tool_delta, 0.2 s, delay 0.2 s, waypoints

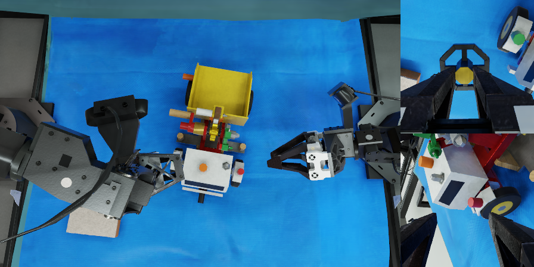R 150 522 75, -91 42 -4, 37 83 42, 48. L -103 515 51, -7 97 22, 98 3 21, 15. Camera 657, 1 97 23, 100 -1 0

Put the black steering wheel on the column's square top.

R500500500499500499501 L499534479496500509485
